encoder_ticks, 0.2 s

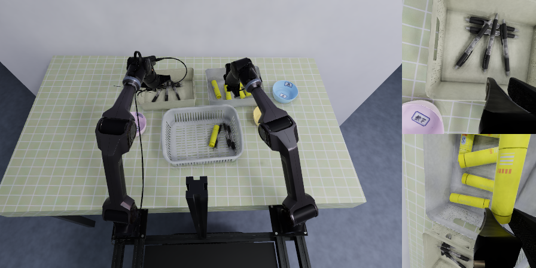R joints 20 138 -132 0 66 95, 534 -95 111, 35 11 -93, -89 -25 -37, 24. L joints -9 121 -114 -4 64 -18, 516 214 128, 34 -7 -94, 15 -98 12, 21. Camera -138 14 894, 48 2 -87, 0 -100 -2
2271,3617,548,2043,2800,3130,24,1947,3421,745,2002,2772,1846,21

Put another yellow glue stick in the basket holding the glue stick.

2253,3684,501,2053,2773,3207,14,1947,3421,745,2002,2772,1846,22
